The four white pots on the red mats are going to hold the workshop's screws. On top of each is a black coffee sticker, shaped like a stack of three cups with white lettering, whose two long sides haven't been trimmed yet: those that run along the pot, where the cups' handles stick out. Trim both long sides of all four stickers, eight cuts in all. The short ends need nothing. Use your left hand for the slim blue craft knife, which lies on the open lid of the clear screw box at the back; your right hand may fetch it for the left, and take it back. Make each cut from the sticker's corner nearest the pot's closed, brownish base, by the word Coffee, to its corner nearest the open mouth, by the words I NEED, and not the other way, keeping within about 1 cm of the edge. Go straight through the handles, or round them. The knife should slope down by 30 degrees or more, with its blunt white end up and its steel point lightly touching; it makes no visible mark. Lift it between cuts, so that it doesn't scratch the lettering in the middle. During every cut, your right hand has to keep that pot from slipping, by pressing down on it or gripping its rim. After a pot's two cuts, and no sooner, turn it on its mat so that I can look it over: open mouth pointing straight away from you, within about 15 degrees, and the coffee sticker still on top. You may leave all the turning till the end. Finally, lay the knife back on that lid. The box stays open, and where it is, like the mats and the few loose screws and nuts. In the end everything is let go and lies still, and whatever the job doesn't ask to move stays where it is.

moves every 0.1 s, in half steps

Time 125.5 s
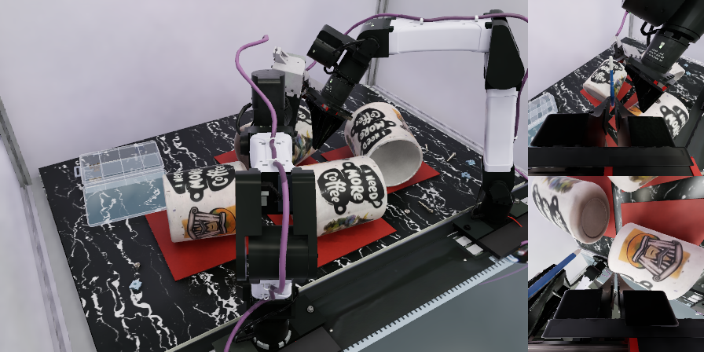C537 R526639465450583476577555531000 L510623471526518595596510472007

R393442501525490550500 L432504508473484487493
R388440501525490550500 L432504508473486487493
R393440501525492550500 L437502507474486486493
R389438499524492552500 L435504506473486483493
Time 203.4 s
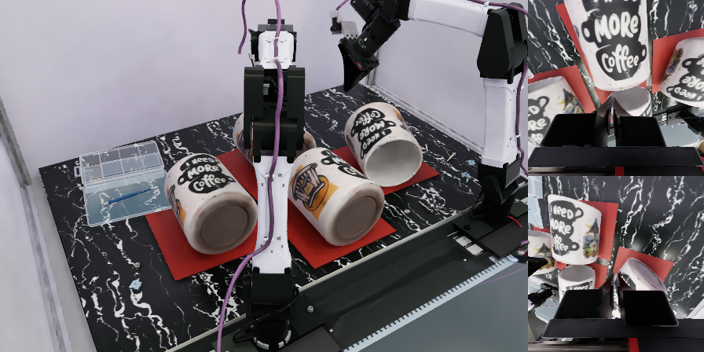C537 R551636528449583521570527566000 L507645488502591541596487525000

R610470487507522490500 L478432574537484516500
R613482484507524488500 L480446578536482513500
R631498478502528483500 L491454584537482511500
R611498488503524486500 L484460580534484514500
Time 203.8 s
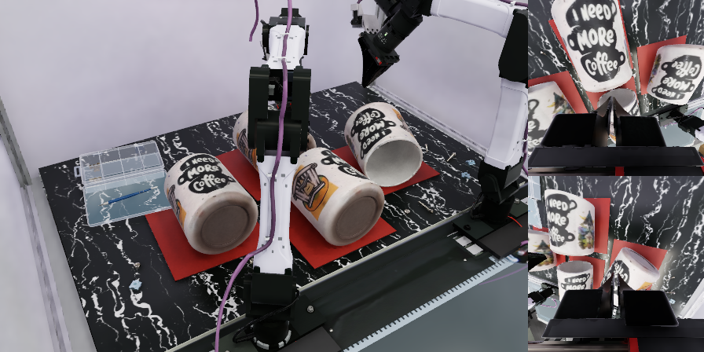C537 R564630525451583526575525561000 L515639493505587549596482523000

R611502485503526486500 L487472586533484511500
R613514482501526482500 L489478592531482510500
R628524474499530481500 L497482598532482508500
R608518481501526482500 L486480588529482509500
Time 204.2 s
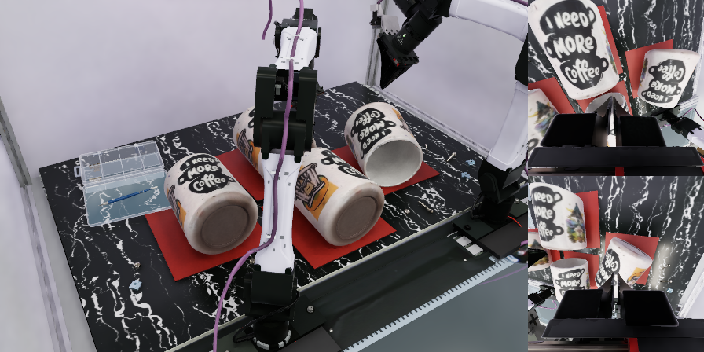C537 R575631522455584530580524555000 L524640498508585553595478521000

R607522479501528482500 L490484590530482507500
R607532474499528481500 L490488590531480506500
R620548468495532479500 L500490600532482504500
R604538477499528481500 L491488591531482506500
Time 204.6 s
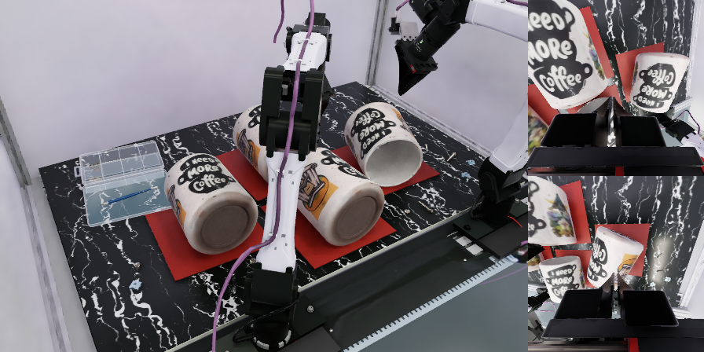C537 R586634518461586533586521547000 L532644503512583555594474520000

R598540476499528481500 L495494593529482505500
R595548472496528482500 L497498594530482500500
R605564466494532481500 L505504600529482497500
R590550476498528483500 L495500593528482499500
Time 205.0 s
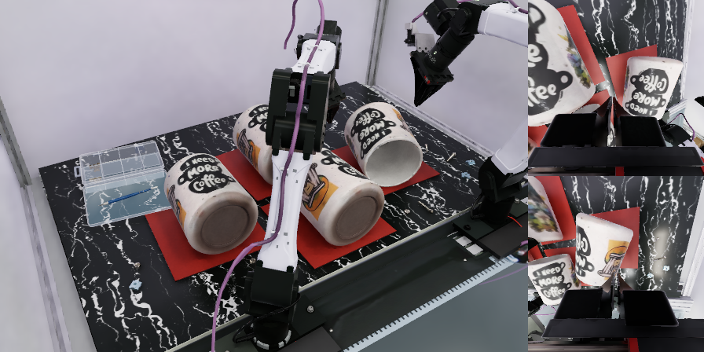C537 R596640513468588534591519538000 L540649507515582556593470520000

R577552476498526487500 L497508589525484496500
R566560475499524490500 L500510589524484490500
R571578466496528491500 L506518594525484484500
R561562472496524491500 L494512586524484490500
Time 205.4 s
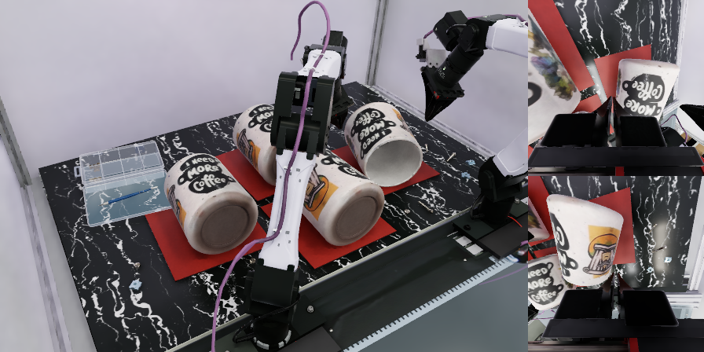C537 R602648508471590533593518531000 L547655511521581555590462520000

R541554479499518497500 L489518578519486485500
R525550484499514502500 L482518570518488485500
R520558479498514504500 L479524568514488483500
R518552480496512503500 L472532564512488486500
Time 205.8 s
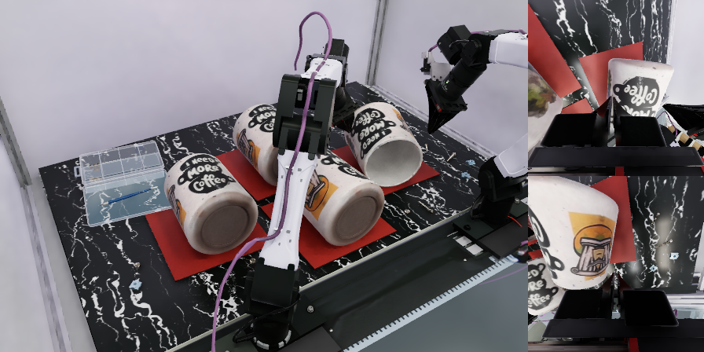C537 R603655505471590532594521527000 L554659513532578553586452519000

R513542484498510504500 L467534561511488488500
R510534490500510504500 L460528558512488491500
R511532488500508504500 L453516561514486492500
R511530488498508504500 L449512564515486492500
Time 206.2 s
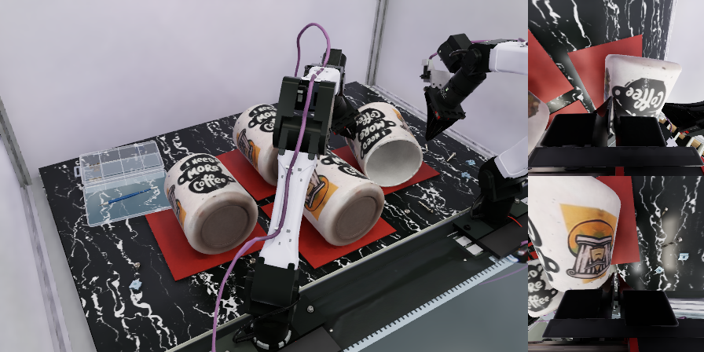C537 R602658504468589532594524526000 L556664512539578550582446520000

R511528488498508504500 L450516562515486494500
R511530488497508501500 L454520559514486496500
R512530486497508501500 L458522557514488496500
R514526487498508499500 L456522556513488498500
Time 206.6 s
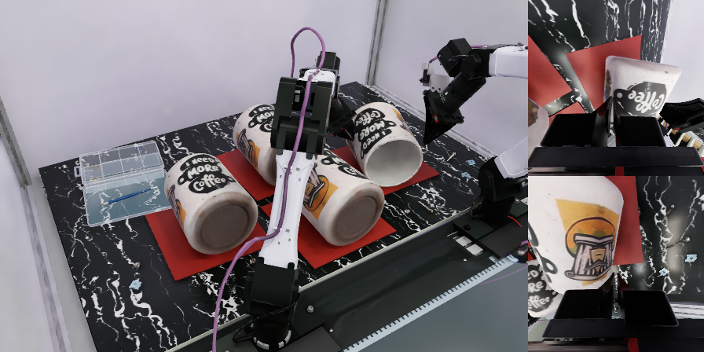C537 R601660503465588532593527525000 L556665513544576549578441521000

R516522491498508499500 L453518557513488500500
R518518492499506497500 L454516555514488503500
R520518493499506497500 L454514555515486506500
R521518491498506495500 L455512553517486507500
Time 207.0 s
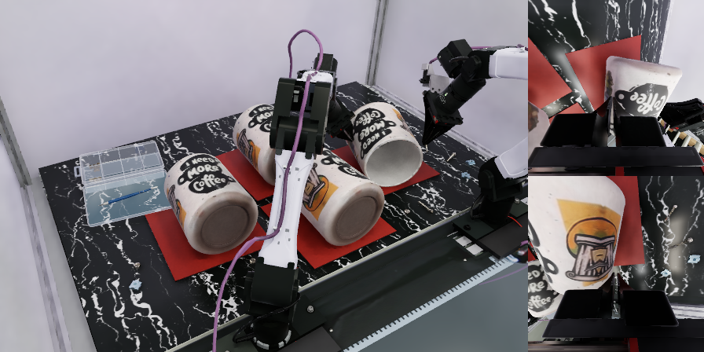C537 R601661503464588532592529525000 L556666513545575548577440522000

R523518492498506495500 L455512553517486507500
R520514493498506495500 L455512553517486507500
R518510496500506496500 L459508550517488507500
R513506498 L466502541514490508500
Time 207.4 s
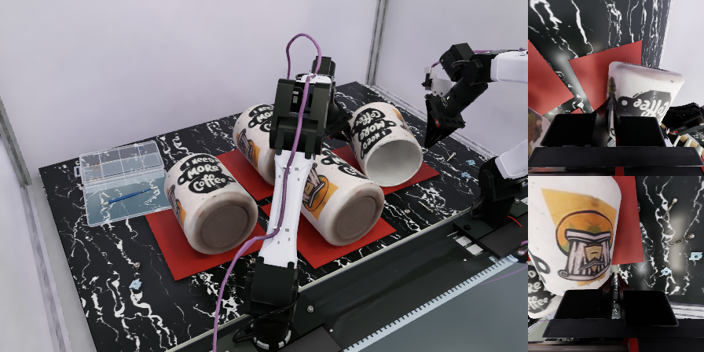C537 R602662501465588532593529524000 L554668516544574551577440522000

R509504500 L471496532511492506500
R506502501 L478488520509494505500
R504502502 L486484513505496503500
L494486506
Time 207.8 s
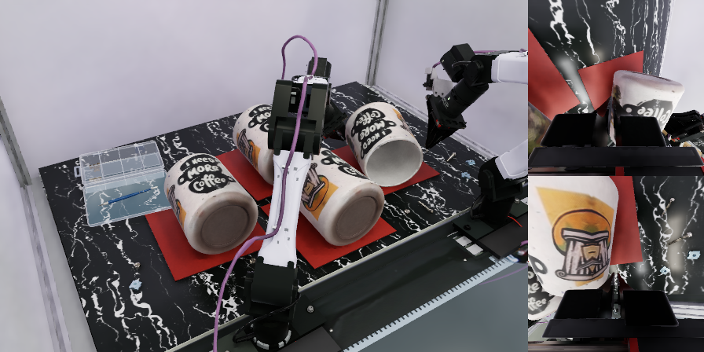C537 R603663501466588533593527523000 L551669519540573555577440523000

L500488500
L503488499
L503488499
L503488499
L503488499
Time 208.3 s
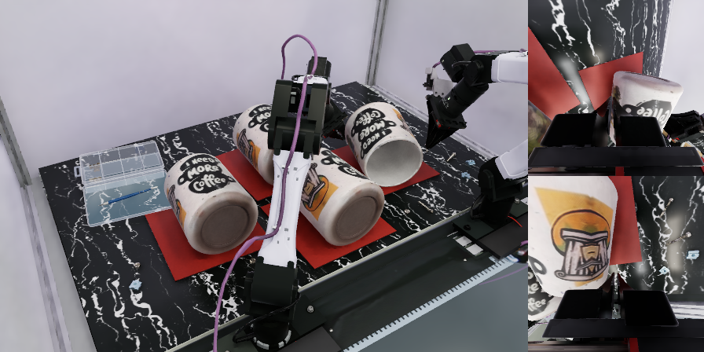C537 R603663502466588533593527523000 L551668520540573556577440523000

L502492496
L501496494
L501498494
L503498495
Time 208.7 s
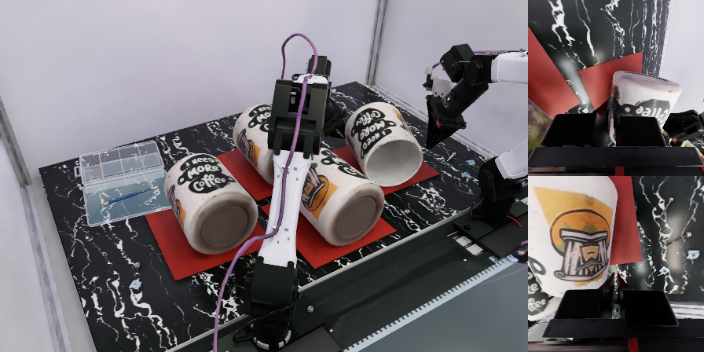C537 R603663501466588533593527523000 L551668520540573555577441523000

L502498496
L503496499
L503496499
L503496499
L503496499
L503496499
L503496499
L503496499
L503496499
R480512491495498502500 L517496498501502498500
R458526482492496502500 L534494496500504496500
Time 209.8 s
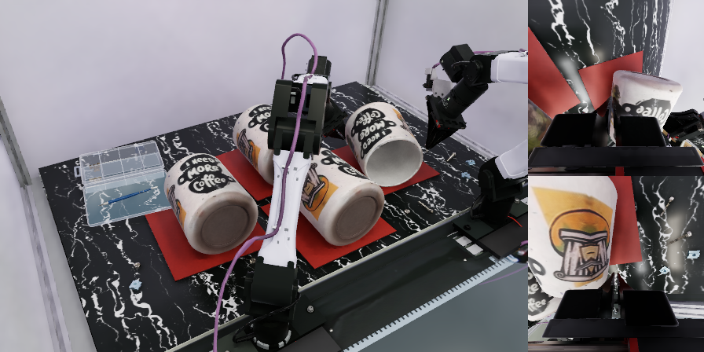C537 R602663501467589532594527523000 L551668519540573555577441523000

R454522480493498505500 L541490500502506492500
R459512482498498508500 L543486505503506490500
R466494486503504511500 L550488513505508487500
R462488486507502513500 L552492522506508485500
